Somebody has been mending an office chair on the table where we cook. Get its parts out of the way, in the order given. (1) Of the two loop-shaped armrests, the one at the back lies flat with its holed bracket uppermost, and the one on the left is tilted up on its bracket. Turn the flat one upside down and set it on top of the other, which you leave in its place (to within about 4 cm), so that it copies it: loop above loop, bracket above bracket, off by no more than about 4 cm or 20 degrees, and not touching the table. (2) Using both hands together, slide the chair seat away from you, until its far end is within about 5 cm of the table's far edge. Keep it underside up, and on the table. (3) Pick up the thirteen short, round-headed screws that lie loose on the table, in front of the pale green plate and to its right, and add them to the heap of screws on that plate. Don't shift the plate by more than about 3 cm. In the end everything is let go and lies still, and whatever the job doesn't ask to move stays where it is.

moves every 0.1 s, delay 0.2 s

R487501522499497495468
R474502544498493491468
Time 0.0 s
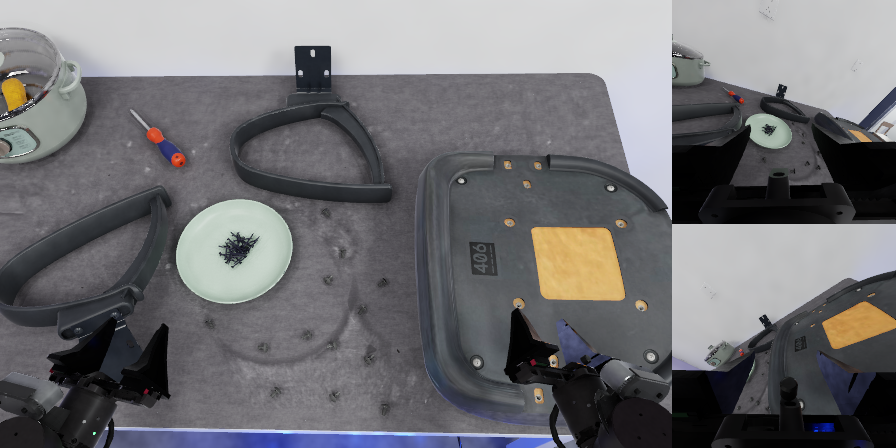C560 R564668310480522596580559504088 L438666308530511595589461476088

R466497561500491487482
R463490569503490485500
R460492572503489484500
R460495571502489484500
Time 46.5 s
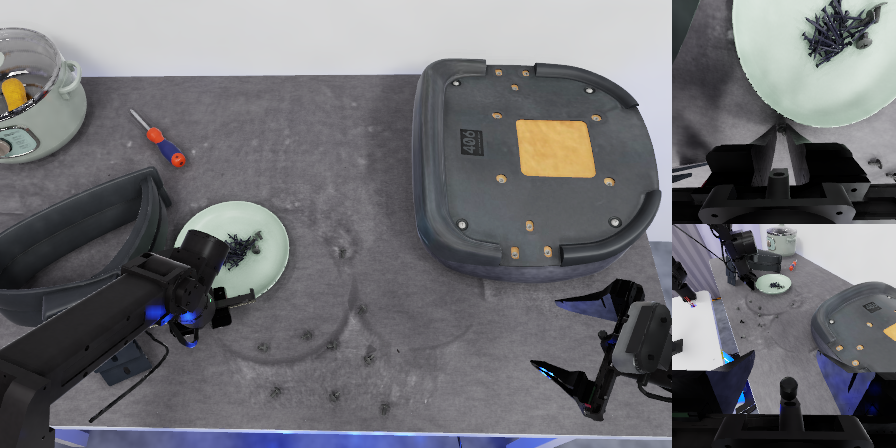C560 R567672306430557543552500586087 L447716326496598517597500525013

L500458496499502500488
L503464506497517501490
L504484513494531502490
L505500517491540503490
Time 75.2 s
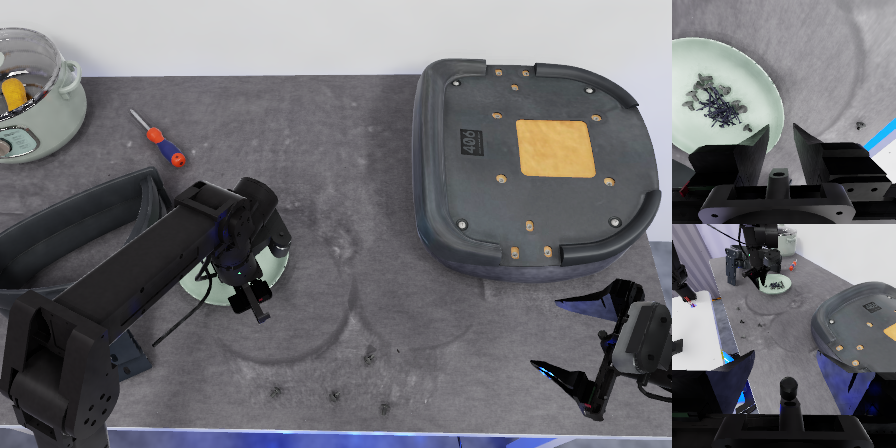C560 R567672306430557543552500586087 L466707326499600498551499414033

L528500432502488499500
L520500451502489499500
L513500470501491499500
L505499489502494500500
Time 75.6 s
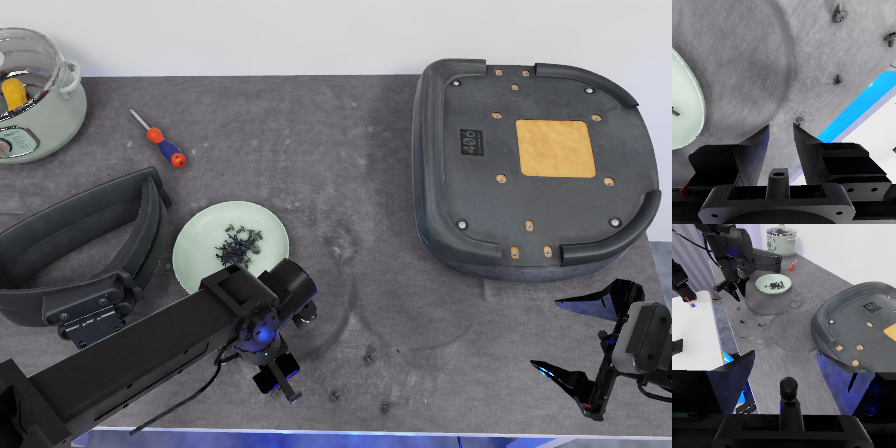C560 R567672306430557543552500586087 L476707299500600498560499420033

L501498497502497500500
L498498502
L498499502
L498499502
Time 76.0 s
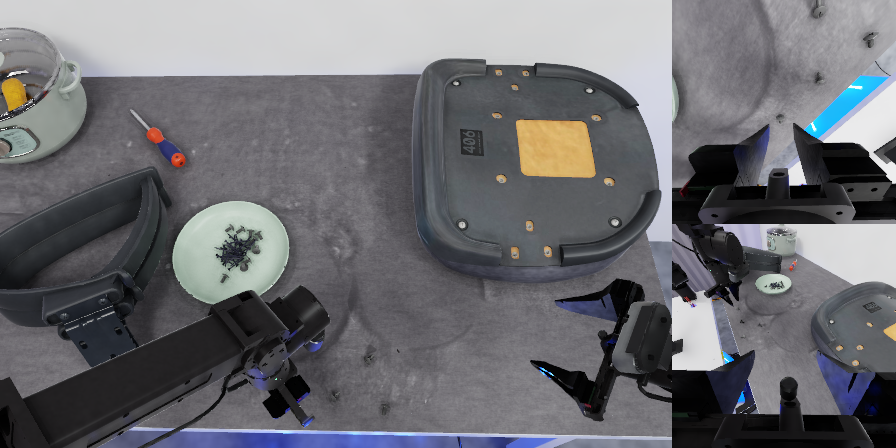C560 R567672306430557543552500586087 L477707297500600498563499422033

L498499502
L499499502
hold
hold
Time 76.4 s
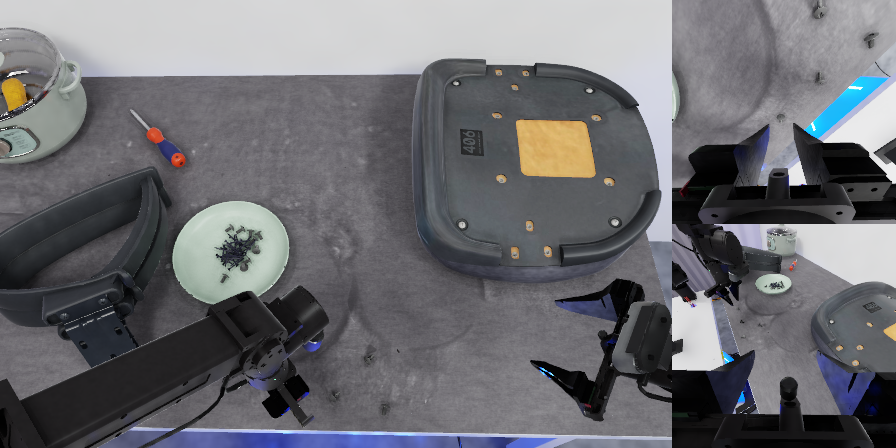C560 R567672306430557543552500586087 L477707297500600499563499422033

hold
hold
L500514500
L499529501
L500527502
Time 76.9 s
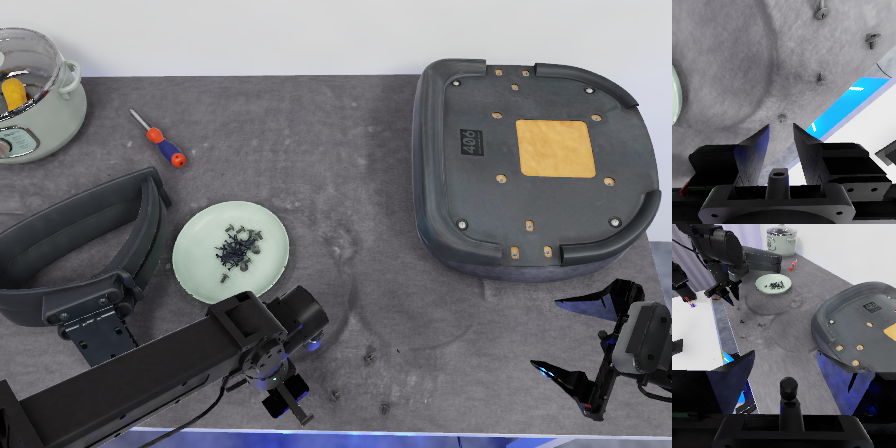C560 R567672306430557543552500586087 L477709297500600500563500423033

L502517502
L503507502501500499466
L501504501500500500466
L500502500500500500481
